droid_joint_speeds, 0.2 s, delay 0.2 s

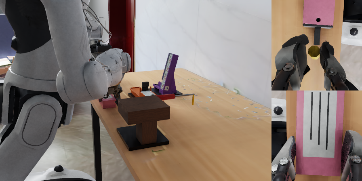R joints -75 -67 32 -105 -72 -30 54, 205 86 26, 0 62 -78, 100 -1 0, 64. L joints 88 -6 -51 -115 67 -40 -2, 214 252 93, 0 -60 -80, -100 -3 2, 15. Camera -75 -1043 442, 33 89 -31, 94 -34 0

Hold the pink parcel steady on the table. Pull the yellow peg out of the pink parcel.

[0.00, 0.00, 0.00, 0.00, 0.00, 0.00, 0.00, 0.81, -0.13, -0.08, -0.03, -0.17, -0.34, 0.01, -1.08, 1.00]
